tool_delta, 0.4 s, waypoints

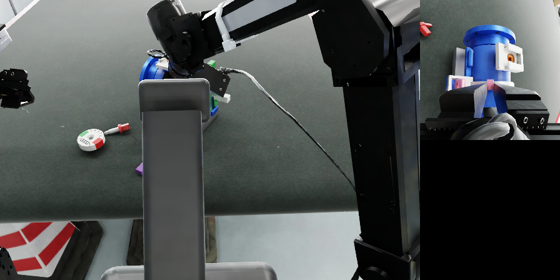R -73 358 619, -17 66 73, 36 -65 67, 9. L -345 306 465, 15 77 63, -97 1 22, 59. Camera 507, -1 66 75, 100 1 0

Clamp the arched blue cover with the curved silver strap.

R499499501500500499511 L500500500500500500501
